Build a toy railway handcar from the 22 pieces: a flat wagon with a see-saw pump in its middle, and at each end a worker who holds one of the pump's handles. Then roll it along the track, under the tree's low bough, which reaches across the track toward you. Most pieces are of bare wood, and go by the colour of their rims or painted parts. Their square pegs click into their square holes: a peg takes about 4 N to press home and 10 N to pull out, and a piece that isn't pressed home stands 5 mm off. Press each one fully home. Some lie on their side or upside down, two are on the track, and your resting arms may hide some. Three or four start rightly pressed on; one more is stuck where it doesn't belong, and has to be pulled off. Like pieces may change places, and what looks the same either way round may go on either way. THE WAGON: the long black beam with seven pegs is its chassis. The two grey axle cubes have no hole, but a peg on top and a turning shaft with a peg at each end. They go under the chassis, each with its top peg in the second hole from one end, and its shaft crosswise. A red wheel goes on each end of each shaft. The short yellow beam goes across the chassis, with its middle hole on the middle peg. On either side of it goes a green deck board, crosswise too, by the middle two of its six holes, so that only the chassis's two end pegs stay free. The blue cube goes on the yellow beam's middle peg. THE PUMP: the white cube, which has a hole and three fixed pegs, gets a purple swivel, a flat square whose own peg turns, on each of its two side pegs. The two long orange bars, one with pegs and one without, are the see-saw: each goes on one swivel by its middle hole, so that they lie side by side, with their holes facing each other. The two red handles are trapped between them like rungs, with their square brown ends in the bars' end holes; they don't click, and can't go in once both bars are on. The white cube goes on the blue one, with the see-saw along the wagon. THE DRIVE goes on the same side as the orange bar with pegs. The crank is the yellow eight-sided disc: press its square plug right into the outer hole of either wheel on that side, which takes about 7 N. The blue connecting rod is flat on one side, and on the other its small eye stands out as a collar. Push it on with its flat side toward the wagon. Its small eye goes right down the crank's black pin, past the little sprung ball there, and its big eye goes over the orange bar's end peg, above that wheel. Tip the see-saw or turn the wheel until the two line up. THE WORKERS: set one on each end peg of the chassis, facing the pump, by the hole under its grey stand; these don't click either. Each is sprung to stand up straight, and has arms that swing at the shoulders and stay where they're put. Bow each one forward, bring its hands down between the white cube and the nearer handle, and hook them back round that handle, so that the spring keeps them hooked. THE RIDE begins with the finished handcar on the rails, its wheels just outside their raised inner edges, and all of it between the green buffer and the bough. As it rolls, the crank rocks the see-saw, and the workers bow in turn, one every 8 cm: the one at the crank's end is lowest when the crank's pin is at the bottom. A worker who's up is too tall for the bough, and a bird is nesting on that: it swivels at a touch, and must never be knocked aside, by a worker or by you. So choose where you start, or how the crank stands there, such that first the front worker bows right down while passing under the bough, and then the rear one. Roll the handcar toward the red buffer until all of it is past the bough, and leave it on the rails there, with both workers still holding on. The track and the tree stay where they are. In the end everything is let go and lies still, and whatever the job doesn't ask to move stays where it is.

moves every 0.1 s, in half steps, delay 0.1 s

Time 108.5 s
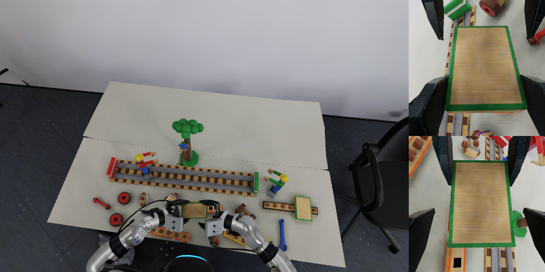C560 R497735308417542537504439579081e564723258 L488738309580549533496561421063e420722263

R491510511
R491508507
R485506508
R487508509
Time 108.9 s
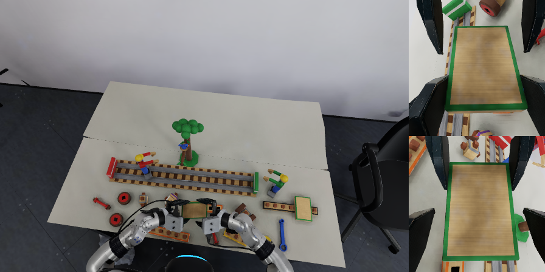C560 R494736309417542536504439580081e562725260 L488738309580549533496561421063e420722263

R487508509
R489510509
R491506507
R497504506
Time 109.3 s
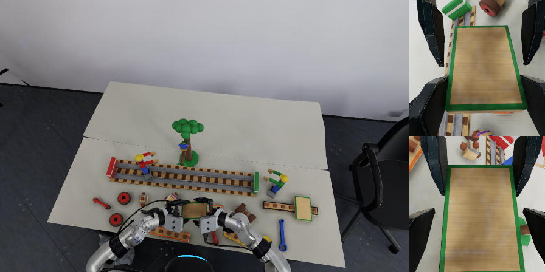C560 R492737310417542536504440580081e561726262 L488738309580549533496561421063e420722263

hold
hold
hold
hold
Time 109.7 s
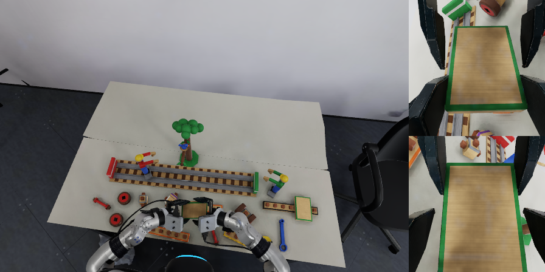C560 R492738310417543536504440580081e560726262 L488738309580549533496561421063e420722263

R498498500502500500460
R500498500502500500460
R500498500502500500460
R500498500500500500460
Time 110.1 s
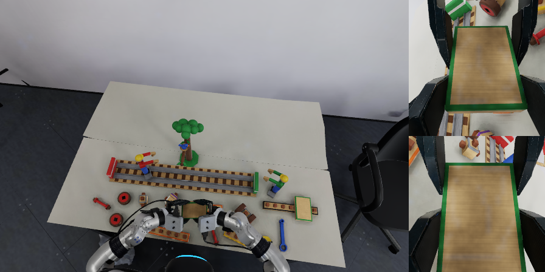C560 R492738310417542537504439579063e560726262 L488738310580549533496561421063e420722263

R500498500500500500460
R500498500500500500460
hold
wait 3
L500500500500500500515
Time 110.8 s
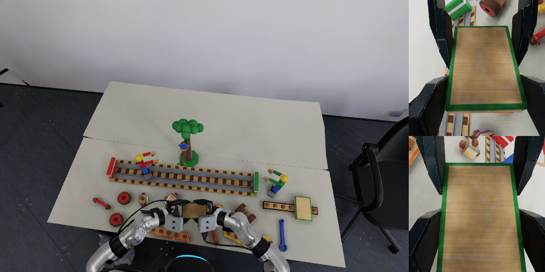C560 R492738310417543537504439579063e560726262 L488738310580549534496561421063e420722263

L500500500500500500515
L500500500500500500513
hold
hold
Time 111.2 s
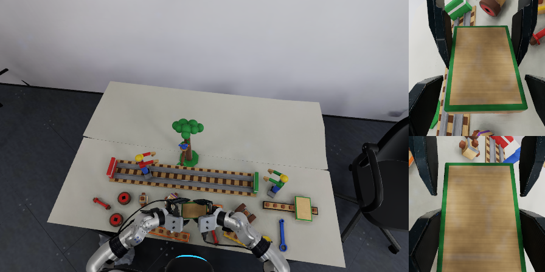C560 R492738310417542537504439579063e560726262 L488738310580549534496561421077e419722263

hold
L489494495
L479488490
L473482489
L479478490
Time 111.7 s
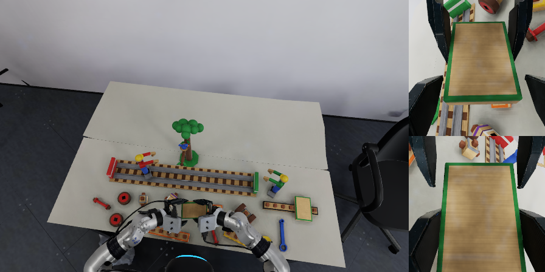C560 R492738310417542537504439579063e560726262 L486738309580550534496561421077e418720261

L483480492
L489488495
L489490495
L489490495
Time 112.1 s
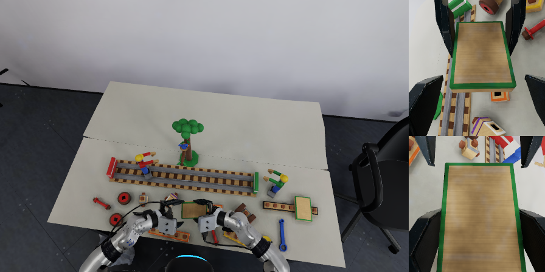C560 R492737311417542537504439579063e560726262 L483735307580549534496561421077e416718258

L485490493
L485490493
L487492495
L494492499
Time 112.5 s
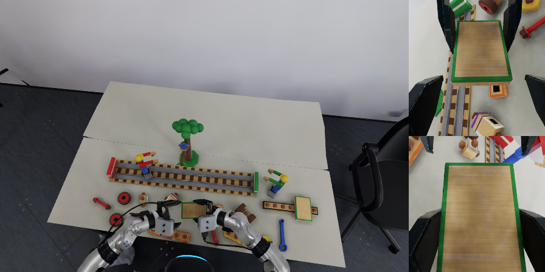C560 R492737311417542537504439579063e560726262 L480734306580549534496561421077e415717256

L498496500
hold
hold
hold
R506496499494514505490 L496502500495486494475
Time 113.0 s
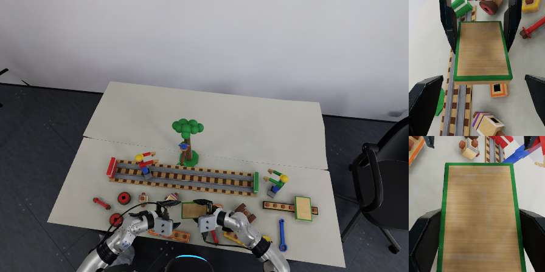C560 R492737311417542537504439579063e561726262 L480733306580549534496561421077e415717255

R510490501489528507490 L492502503491472489475
R524484504485540511490 L486504505490462485485
R534482503485542513490 L483504508490458483500
R551486505483542512490 L477508508490458483500
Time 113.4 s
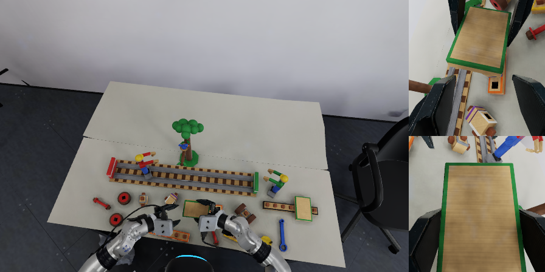C560 R496736311424542550523446581063e562727258 L478734306576545546515556419052e415718252

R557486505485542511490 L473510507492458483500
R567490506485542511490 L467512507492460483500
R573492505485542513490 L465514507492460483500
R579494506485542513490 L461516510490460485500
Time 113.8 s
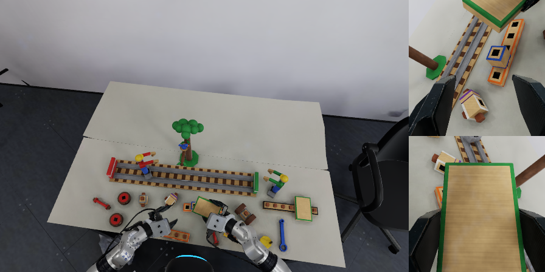C560 R508735311436543564546456577063e565727251 L473737307568541561541548423052e415721245

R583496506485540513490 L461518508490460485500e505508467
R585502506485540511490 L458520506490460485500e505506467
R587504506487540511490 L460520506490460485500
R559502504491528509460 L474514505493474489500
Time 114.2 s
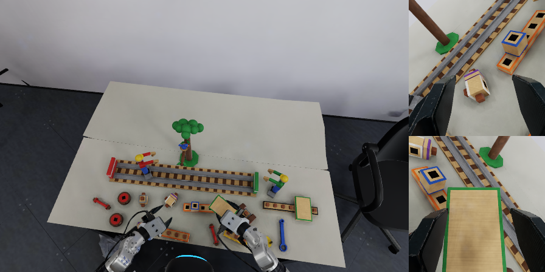C560 R522736312449545574567466566037e566727243 L466740309555539574562540433052e417723239

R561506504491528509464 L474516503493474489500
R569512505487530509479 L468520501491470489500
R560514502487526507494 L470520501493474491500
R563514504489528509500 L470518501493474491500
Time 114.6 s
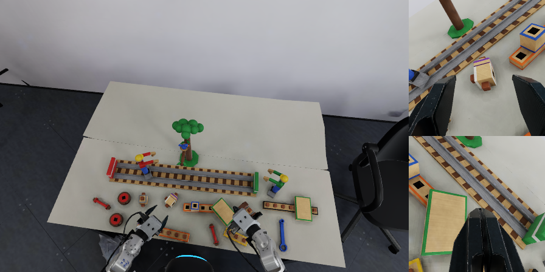C560 R531736313459546578577472557000e566727239 L462742310546539580574533441052e418726236

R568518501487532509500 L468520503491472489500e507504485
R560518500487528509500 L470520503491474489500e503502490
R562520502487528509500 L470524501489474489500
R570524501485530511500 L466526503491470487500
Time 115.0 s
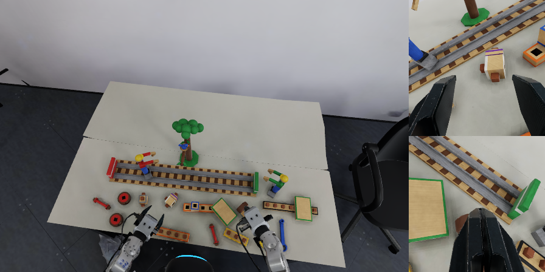C560 R543738313471550582587479544000e566727236 L457744311535539585584526453052e420727234

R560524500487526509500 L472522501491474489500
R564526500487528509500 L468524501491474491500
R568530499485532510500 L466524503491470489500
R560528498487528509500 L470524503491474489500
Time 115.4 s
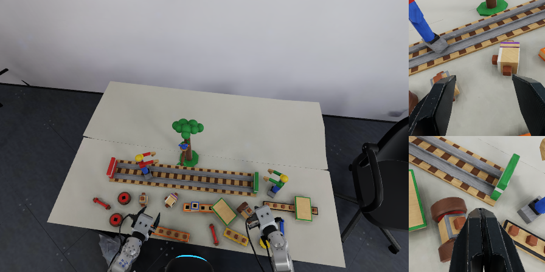C560 R555742314482554582595486529000e566727235 L452747312524540589593518467052e422730233

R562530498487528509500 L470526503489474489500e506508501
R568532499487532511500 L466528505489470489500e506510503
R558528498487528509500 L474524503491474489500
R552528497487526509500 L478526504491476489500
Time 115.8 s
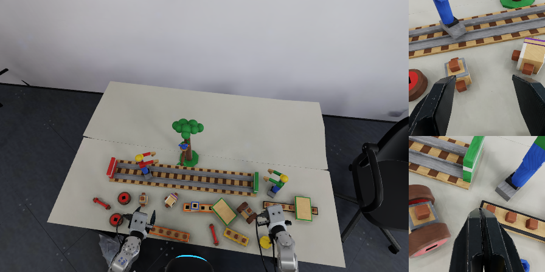C560 R564746314492558581598492515000e566728236 L447749314513542590597512480052e424732234

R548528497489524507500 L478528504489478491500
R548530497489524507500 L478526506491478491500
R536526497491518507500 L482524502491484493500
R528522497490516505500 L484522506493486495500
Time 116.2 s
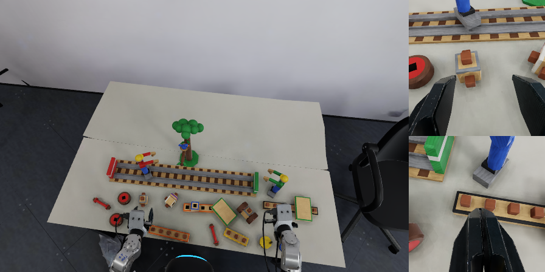C560 R572749314501562578600496502000e565728238 L443752316504545589600505493052e426735235

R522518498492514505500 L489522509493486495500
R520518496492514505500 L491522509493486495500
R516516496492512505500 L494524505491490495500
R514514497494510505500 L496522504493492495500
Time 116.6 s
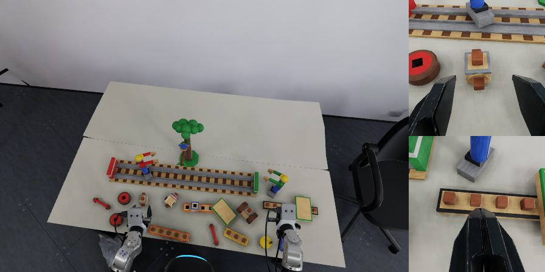C560 R576752314506565576600499493000e565729239 L441754318498546589600502501052e428737238

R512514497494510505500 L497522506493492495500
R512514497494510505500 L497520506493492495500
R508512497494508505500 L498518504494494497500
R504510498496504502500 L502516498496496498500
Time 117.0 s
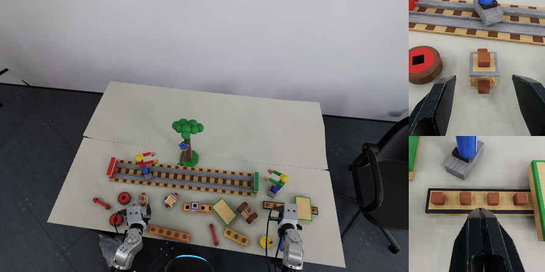C560 R579753314510567573599500487000e565729241 L439756320494548587600499507052e429738240

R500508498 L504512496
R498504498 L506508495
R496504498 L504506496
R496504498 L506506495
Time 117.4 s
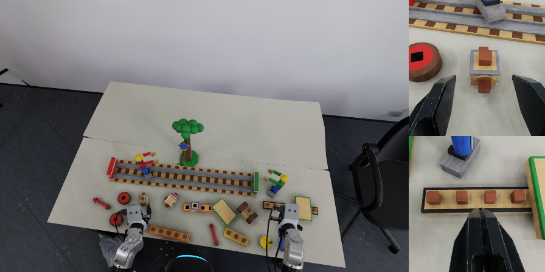C560 R580754314510568573599501486000e565730241 L439757320494549587600499508052e430739240

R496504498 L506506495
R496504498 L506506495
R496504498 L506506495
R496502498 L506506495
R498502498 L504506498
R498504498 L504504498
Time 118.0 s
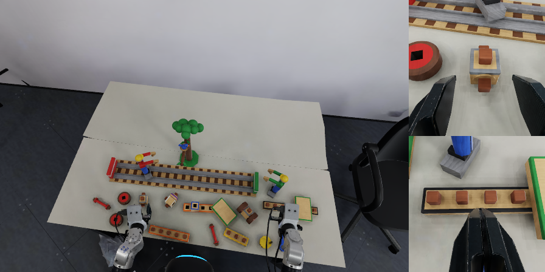C560 R579754314510568573599501486000e565730241 L439757320494549587600499508052e430739240

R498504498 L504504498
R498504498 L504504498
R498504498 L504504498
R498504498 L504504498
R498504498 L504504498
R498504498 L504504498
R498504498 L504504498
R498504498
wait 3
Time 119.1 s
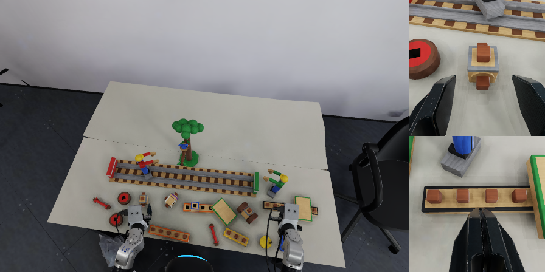C560 R579754314510568573599501486000e565729241 L440758320494549587600499508052e430739240

hold
R488472501498486502540
R476444500497470506540
R458430498495462507540
R444432499497464508540
R443448497497472508535
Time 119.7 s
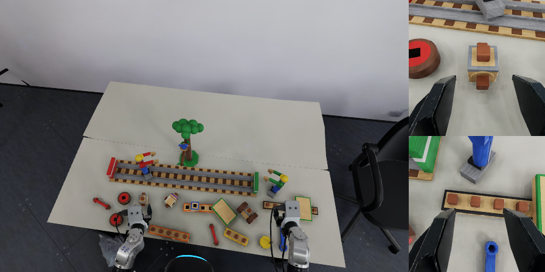C560 R575746314497569572600503502050e569723242 L440758320494549587600499508052e430739240

R440454498497472506521
R433458496497470506507
R437464496497472506500
R431476495497472506500
